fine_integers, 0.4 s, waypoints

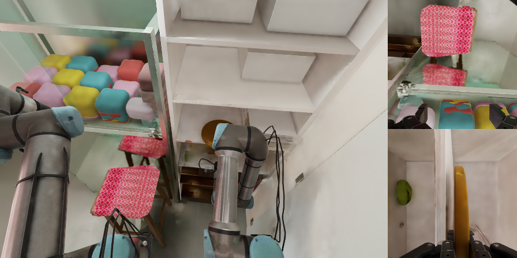R 547 -175 25, 99 -10 -3, 3 -1 100, 19. L 379 471 402, 44 -1 -90, 2 100 0, 87. Camera -52 6 917, 64 -1 -77, 1 -100 2
54690,-17456,2474,12788,11582,11270,1944,37907,47094,40219,263,26805,-63,8713

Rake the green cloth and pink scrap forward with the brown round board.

46452,-13650,11627,15536,12841,9313,2,37907,47093,40219,263,26805,-63,8715
